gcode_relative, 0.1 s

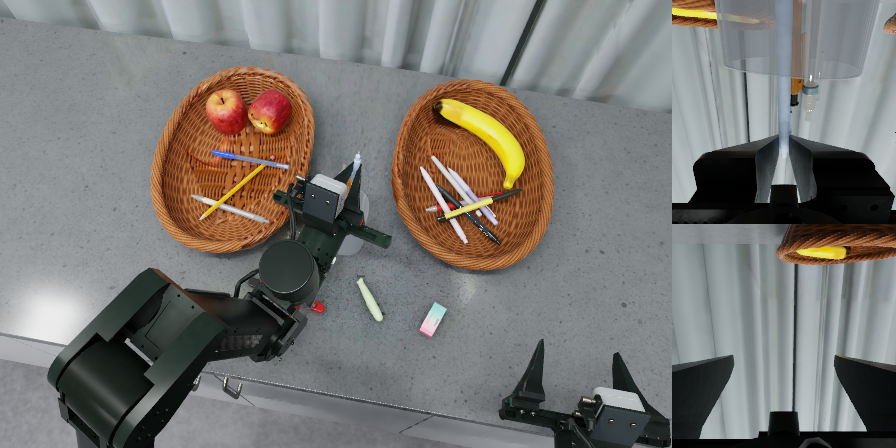R 245 -256 174, 100 -4 -6, 4 100 0, 84. L 460 30 168, 95 -30 12, 31 95 -5, 9. Camera 93 10 775, 42 5 -90, 14 -99 1

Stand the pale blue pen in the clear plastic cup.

T2 G91 G1 X0.0 Y-0.2 Z-2.2 A0.0 B-0.2 C0.0 S0.0
